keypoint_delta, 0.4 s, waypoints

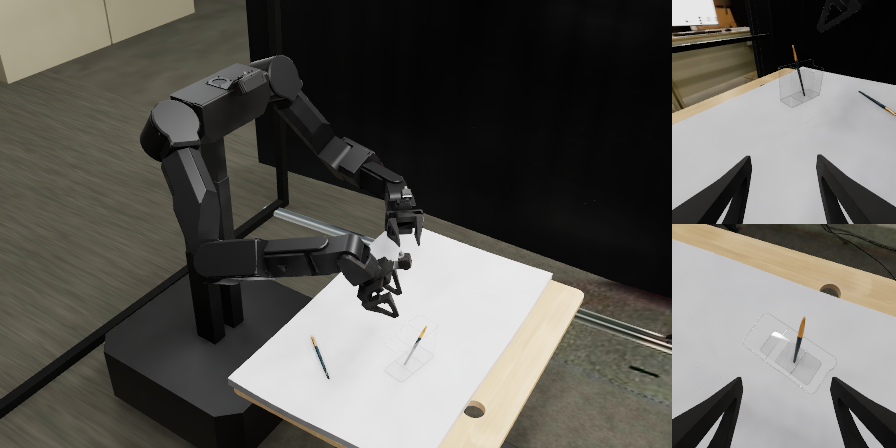R 133 1053 1230, 62 78 -4, -17 8 -98, 69. L 195 1123 1557, 10 17 -98, -99 0 -10, 49. Base. Camera 1243, 0 56 83, 100 0 0

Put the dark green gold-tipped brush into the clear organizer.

done
